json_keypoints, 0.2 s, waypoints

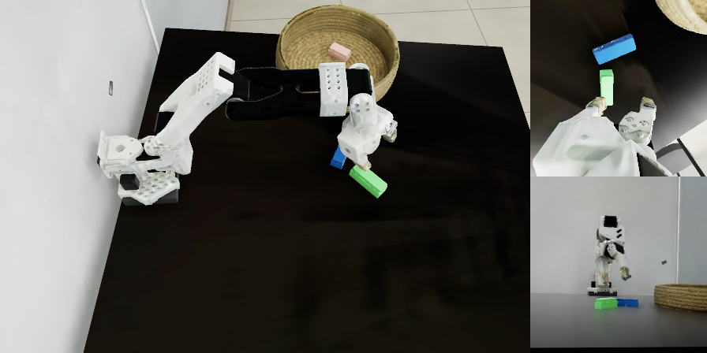R 308 -24 64, 28 -3 -96, 73 65 20, 42. Camera 134 -310 553, 3 47 -88, 100 -7 0
{"arm": {"points": [274.4, -20.3, 179.5, 285.7, -43.9, 58.3, 331.3, -3.4, 70.7]}}

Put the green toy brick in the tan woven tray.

{"arm": {"points": [277.1, -33.6, 166.5, 284.1, -57.4, 45.1, 330.8, -17.8, 55.9]}}
